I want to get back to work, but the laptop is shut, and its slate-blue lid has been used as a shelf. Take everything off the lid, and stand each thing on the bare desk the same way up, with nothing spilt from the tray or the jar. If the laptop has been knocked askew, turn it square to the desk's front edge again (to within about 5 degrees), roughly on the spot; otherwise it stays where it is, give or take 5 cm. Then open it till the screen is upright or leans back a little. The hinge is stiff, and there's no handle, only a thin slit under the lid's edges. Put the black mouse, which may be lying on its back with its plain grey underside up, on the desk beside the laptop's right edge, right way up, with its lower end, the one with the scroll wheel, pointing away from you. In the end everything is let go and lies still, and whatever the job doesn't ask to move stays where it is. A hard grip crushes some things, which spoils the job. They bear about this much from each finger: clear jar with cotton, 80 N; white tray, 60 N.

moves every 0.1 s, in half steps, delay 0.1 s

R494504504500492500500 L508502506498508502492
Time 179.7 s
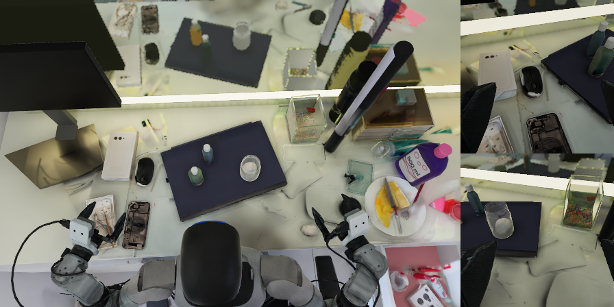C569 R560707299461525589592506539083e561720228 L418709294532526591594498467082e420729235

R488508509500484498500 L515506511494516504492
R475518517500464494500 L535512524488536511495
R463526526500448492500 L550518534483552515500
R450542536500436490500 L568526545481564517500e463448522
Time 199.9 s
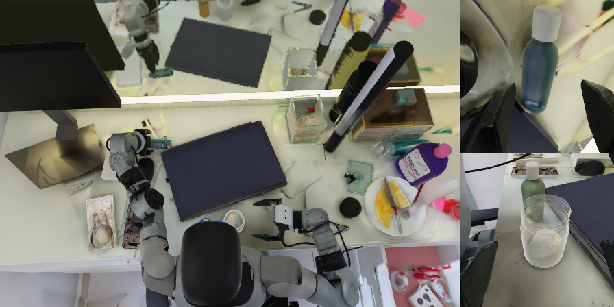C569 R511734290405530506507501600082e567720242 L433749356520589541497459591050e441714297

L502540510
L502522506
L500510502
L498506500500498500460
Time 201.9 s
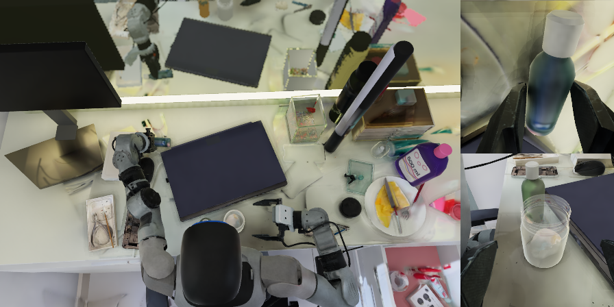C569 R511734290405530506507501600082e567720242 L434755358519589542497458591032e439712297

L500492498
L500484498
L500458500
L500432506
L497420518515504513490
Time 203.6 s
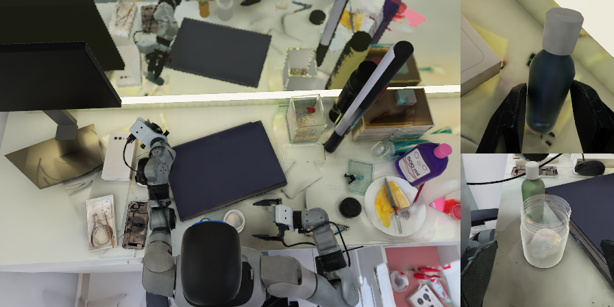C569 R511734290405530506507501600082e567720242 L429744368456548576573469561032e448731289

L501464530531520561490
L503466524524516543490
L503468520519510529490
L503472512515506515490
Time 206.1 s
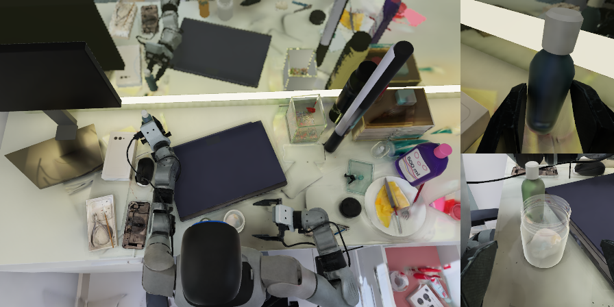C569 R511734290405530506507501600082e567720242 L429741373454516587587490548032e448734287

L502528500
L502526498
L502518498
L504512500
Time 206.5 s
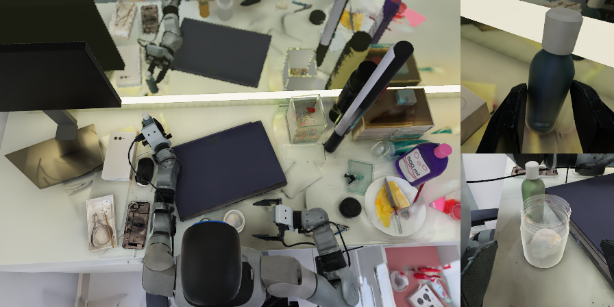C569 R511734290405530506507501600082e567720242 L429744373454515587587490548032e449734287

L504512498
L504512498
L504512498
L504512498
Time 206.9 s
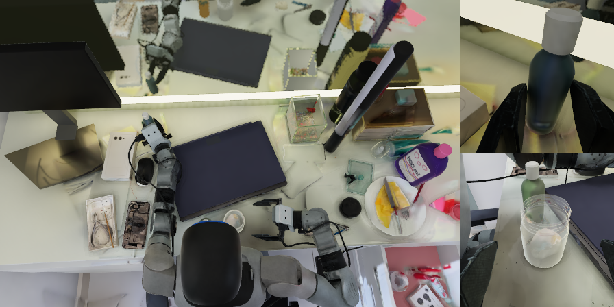C569 R511734290405530506507501600082e567720242 L429744373454514588587489548032e449734287

L504512498
L504510498
L502510498
L502510498
L502510498
L502508498
L502508498
L502508498
L500508498
L500508498
L500506498498500500527
L500506498498500500527
L500504498500500500522
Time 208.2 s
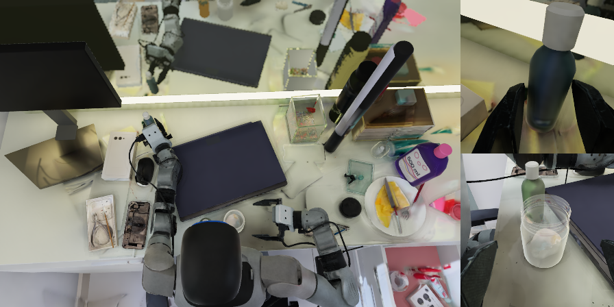C569 R511734290405530506507501600082e567720242 L429747373454517587587491548044e449734287

L496472506510500500500
L498470508510500500500
L500478506506500500500
L498486504
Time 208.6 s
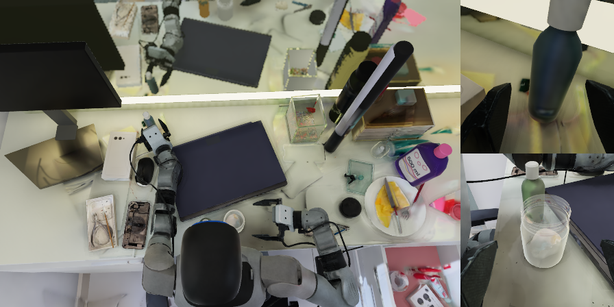C569 R511734290405530506507501600082e567720242 L429747372455517587587490547057e449735286

R508504510500504500460 L502486492
R515508519500508498460 L507482484
R534516544500516496460 L520466459
R549522566500522492460 L529456441496502500500
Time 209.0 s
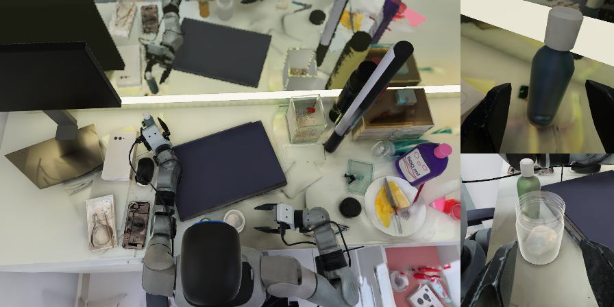C569 R513735293405531509510502599043e567721243 L430743371454515588587489548057e448736284

R564528583498526492464 L527448429484522501500
R568532587496528490481 L519450427470538499500
R572534589496530490500 L512480421454554500500
R574534587493530488500 L518512419446562501500
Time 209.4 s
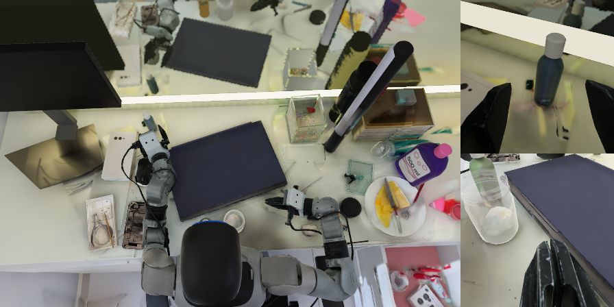C569 R523739307409535523525501597000e567722249 L432734360466524591593494537057e441739278

R574534589495530488500e502494552 L518546415442562501460
R574534589495530488500 L522564413442558501460
R574534589495530488500 L520578413444550499460
R574534589495532488500 L516580415448546500477
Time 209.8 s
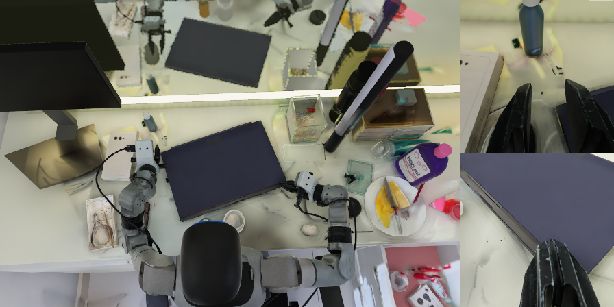C569 R535744323416541537541502591000e567722259 L435738347497551586600503502016e430734275

R557546569496526490500 L515578435460534498492
R540556548496520492500 L516576455470524499500
R517552523498510496500 L517566479484510497500e479492471
R504540510 L504550494492500498500e485496477
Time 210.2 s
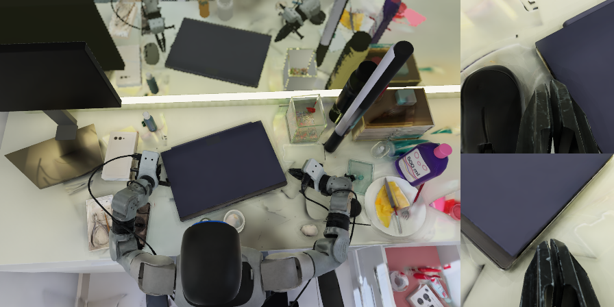C569 R544752334424546547554502584000e564723267 L439750338514568572598501480000e424731270

R498520504 L502530498
R496504504 L498516498
R496496506 L490508496
R496494506 L488508497
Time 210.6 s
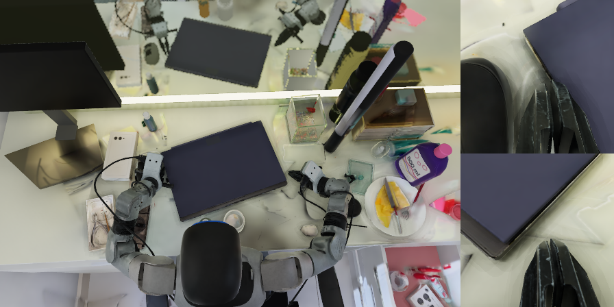C569 R544757334425547548555503584000e563725269 L441755338515569570598501479000e422731268

R496494506 L488508495
R496494506 L488506497
R498494504 L490502498
R498496502 L492500498
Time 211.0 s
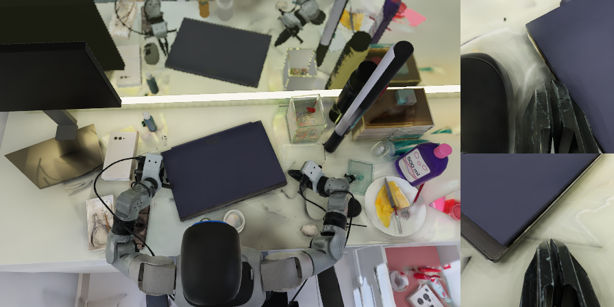C569 R544757334425546548554502584000e563725269 L440755337514570570598500480000e422731268

L496502498
hold
hold
hold
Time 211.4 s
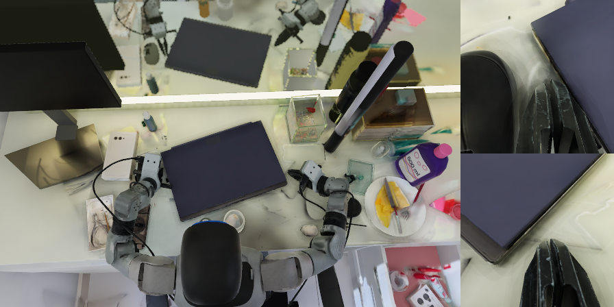C569 R543756334425546548554501584000e563725269 L440755337514570570598500481000e422731268

R494500498 L506500502
R488500497 L514500503
R484500495 L518500505
R482500493 L520500505
R484498493 L524500505
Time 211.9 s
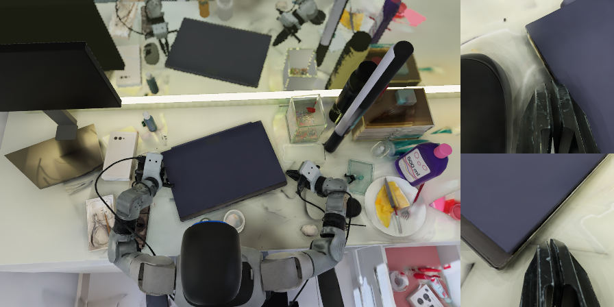C569 R542756334426547548554501584000e563725267 L441755338513570570598500482000e423732269

R486498491 L530500503e504498510
R486498491 L540500502500506498500e504498510
R483498489 L552498502502508494500
R481498481 L556498509502512490500
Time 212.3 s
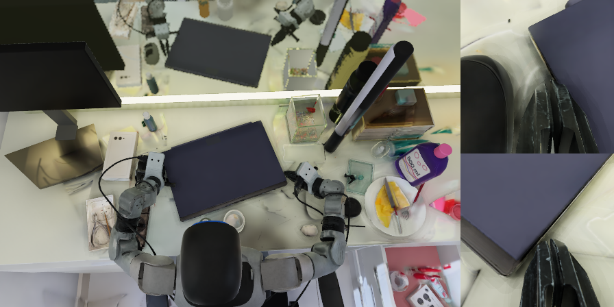C569 R540756333427547550556500583000e563726265 L441756338506571570599506485000e424731270

R477498473498494504500 L559496515501516488500
R476498467498492504500 L557496519501520486500
R474498463496490506500 L557496519501522484500
R472498463496488506500 L559496521501524484500
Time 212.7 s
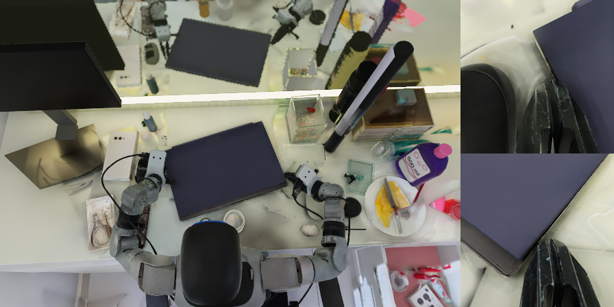C569 R541756332430548553560498580000e564726261 L440756340504571570598509485000e424731272

R470498463496488506500 L559496521501522484500
R468498461496486508500 L559496519501522482500
R466498460496486508500 L561496519501524482500
R466498460496484510500 L563496519501524482500
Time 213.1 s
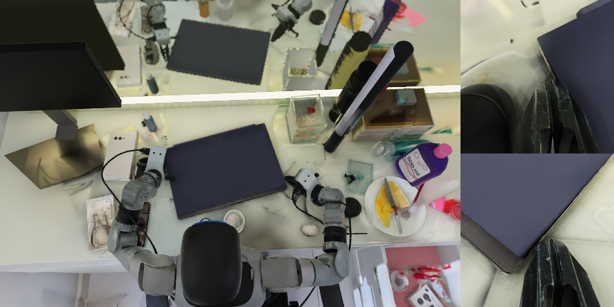C569 R541756329432549554561498579000e565725257 L440756344507572570598509481000e424728275

R464498460498484508500 L563496519501524482500
R462498460498484510500 L565496517501524482500
R462498458498486508500 L567496517501524482500
R460498458496484510500 L567496517501526482500
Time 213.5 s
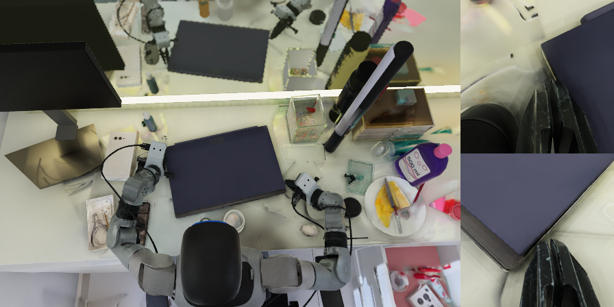C569 R540756326432549555561497579000e566725254 L440756347509572569597509478000e423726277

R458498458496484510500 L569496517499526482500
R458498458496484510500 L569496517499526482500
R456496456496484510500 L571496517499526482500
R456496458496482510500 L573496515501526482500
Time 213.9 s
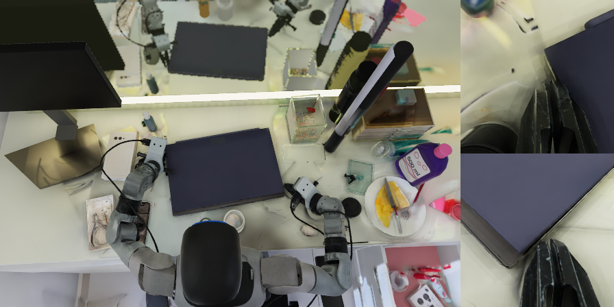C569 R539756323433549555562496579000e566725250 L441756351512572568596509474000e424724279

R456496458496482510500 L575496515501526482500
R454496458496482510500 L577496514501528482500
R454496456496482510500 L579496514499528482500
R454496460497484512500 L579496510499526482500
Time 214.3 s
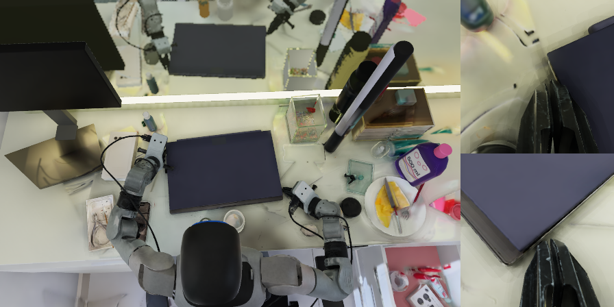C569 R538756320433550555562496579000e566724248 L441756354514572568595509471000e424722282

R456496464497484512500 L578496506499526482500
R459496470497484512500 L578496502499524480500
R461496472497482512500 L578496498499524480500
R463496474497482512500 L578496496501522480500
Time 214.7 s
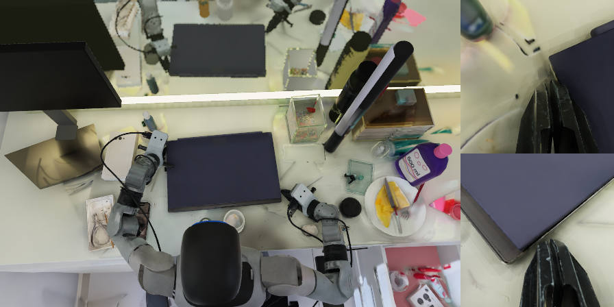C569 R537756318433550555562496578000e566724246 L441756356515572567595509469000e425721283

R463496474497482512500 L578496496501522482500
R461496474497482512500 L578496496501522482500
R463496474497482512500 L578496494499522482500
R463496474497482512500 L578496496499522482500
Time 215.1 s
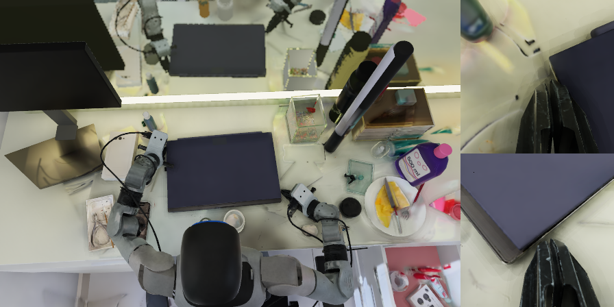C569 R537756318433550555562497578000e566724246 L441756356516572568595509469000e425721283

R463496474497482512500 L578496494499522482500
R475496479497482512500 L566496493499522482500
R487496487497482512500 L554496492499522482500
R502474494498484510500 L528494489499522482500
R516452501498490508500 L499496488499518484500
R516440503502494506500 L499464474501514486500
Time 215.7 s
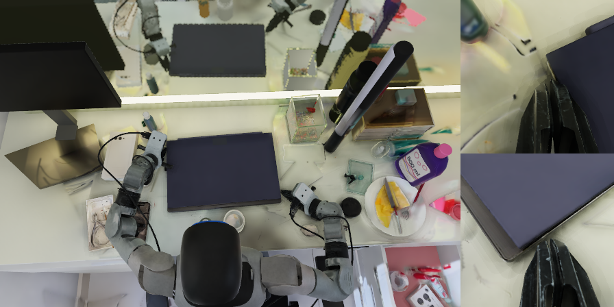C569 R537755317427548549556501583000e566723248 L442756355523571566593504463000e423720282

R518446507 L490430464504504492500
R510468500 L477410439510488490540
R506484498 L470412421515478483540
R506496498 L466436407521470485540
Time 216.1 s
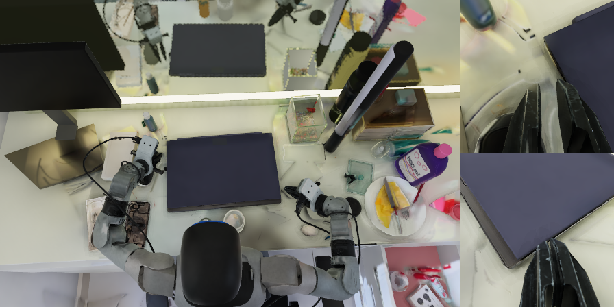C569 R538747318426546548554500584000e568720248 L438748346526570567593499464021e418718274

R506498498 L460444408526466491540e487546388
R506500500 L462470418524466499528e505552396
R506500500 L457488430522468505513
R506500500 L466498452516478509500
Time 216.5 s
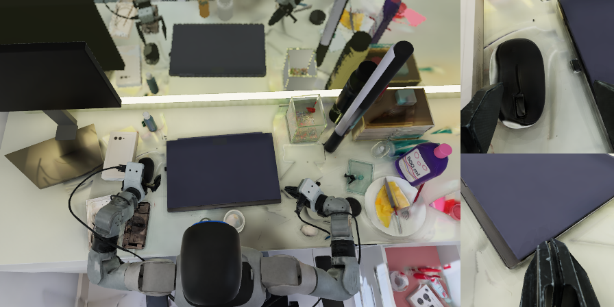C569 R538747318426546548555500584000e568720248 L431746327516564576598495483071e415725255

R504500500 L477496473512486507500
L486492493508492506500
L492498496504496502500
L496498500
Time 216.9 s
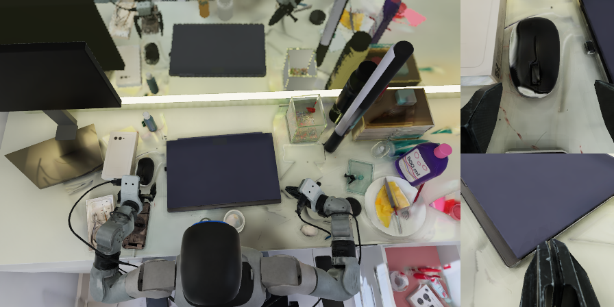C569 R539746318426546548555501584000e568720248 L428746322508560580600500491072e417728246

hold
hold
hold
L494510510500500500494
L493518520500502500494
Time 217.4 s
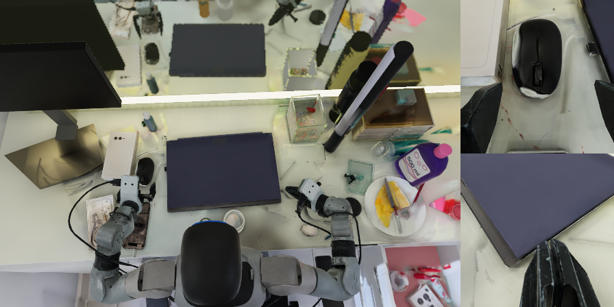C569 R539747318426546548555501584000e568720248 L427746322507559581600500492071e417728246

L492534534
L494542542498504500500
L496542540
L499538532
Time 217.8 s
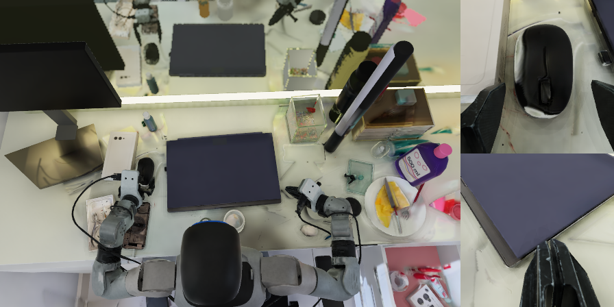C569 R539747318426546548555501584000e568720248 L426750328508559581600499490066e417729249

L501524518
L500512508
L502504502500502502460
L502502502500502502460
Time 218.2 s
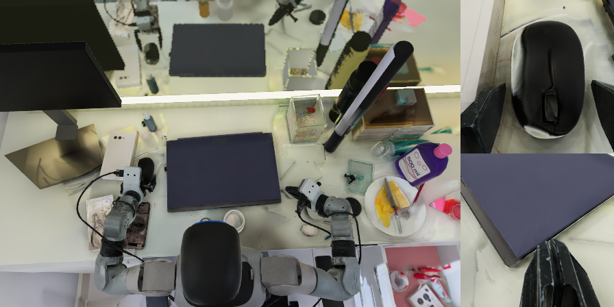C569 R539747318426546548555501584000e568720248 L426754331508559580600500490061e418730252

L502500502500502500460
L502500500500500500460
L500500500500500500460
hold
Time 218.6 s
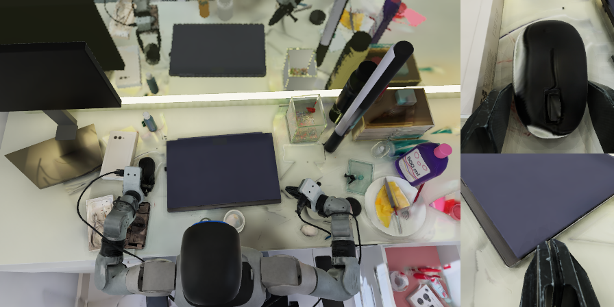C569 R539747318426546548555501584000e568720248 L426754331509559580599500490055e418730252

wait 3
L500490500
L500480500
L520460497502512502490
L536442498506524506490
L576432492508548510490
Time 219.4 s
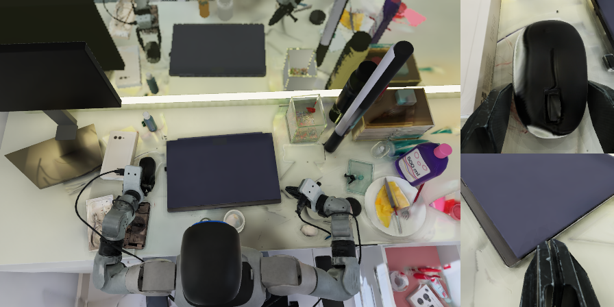C569 R539747318426546548555501584000e568720248 L428751331511560579599501486055e416728253

L606432487510566510490
R498498498500500500540 L625438484511576512490
R494496498502498500540 L631446480511580512490
R486486497506496500540 L627452480513582513490
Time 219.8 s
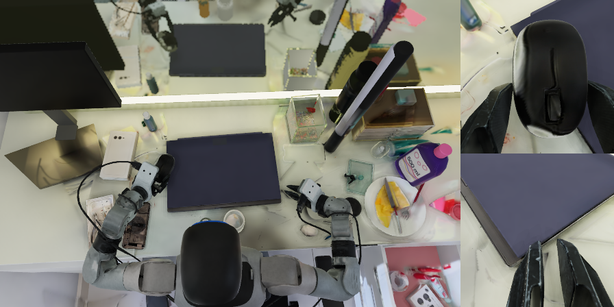C569 R539747317426547548555501584021e568720248 L446739330537557574586510449055e413721258

R480480495510496498540 L623462478511582514490
R470470491516494497538 L621474476509582516490
R462464492518494495523 L617482477507580516490
R456458492522492495508 L613496477507580518490
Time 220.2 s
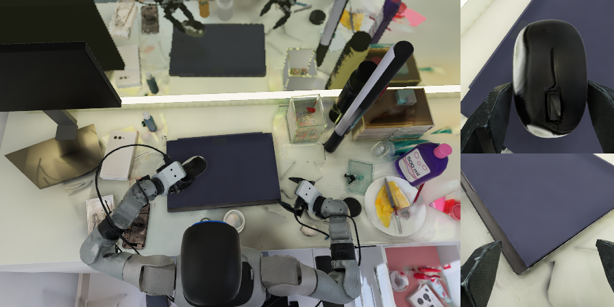C569 R535744316425545549553495585078e569719246 L469730327566556551548521415055e414714269

R453456490522492495500 L611504477507580516490
R453456488522492495500 L609512477507580518490
R453456488522492495500 L607516481509580518490
R453458488522492495500 L597518483509572518490
